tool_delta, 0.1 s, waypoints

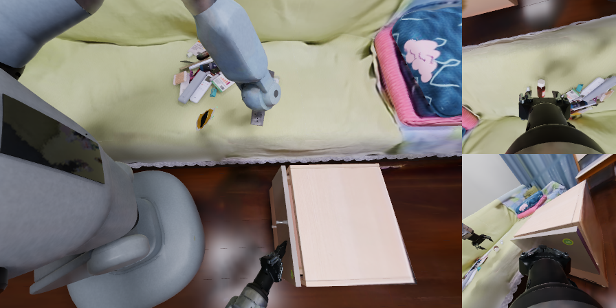R 176 769 14, 59 34 73, 46 60 -65, 0. L 101 691 549, 8 81 58, -99 0 14, 71. Camera 1082, -1 91 41, 100 1 0

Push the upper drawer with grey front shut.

R505502503500500499500 L503501501500501499501
